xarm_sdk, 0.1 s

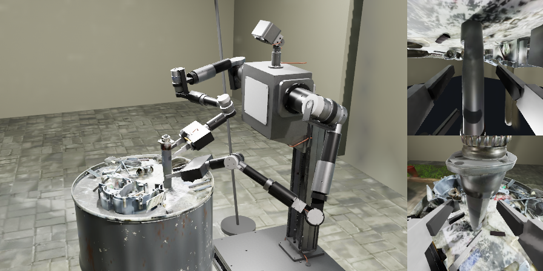R 511 98 159, 89 6 -45, 7 -100 0, 60. L 519 114 70, 72 -60 -34, 64 77 0, 60. Camera 953 1677 824, -32 -88 -34, -94 34 0
right.set_servo_cartesian([510.6, 97.7, 158.6, -179.9, -63.1, 3.7])
right.set_gripper_position(619)
left.set_servo_cartesian([518.8, 113.8, 70.1, 179.7, 69.9, 140.0])
left.set_gripper_position(625)

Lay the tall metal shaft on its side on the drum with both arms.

right.set_servo_cartesian([520.3, 98.5, 154.3, -180.5, -63.3, 4.3])
right.set_gripper_position(620)
left.set_servo_cartesian([524.2, 106.8, 69.4, 179.4, 70.3, 139.5])
left.set_gripper_position(622)
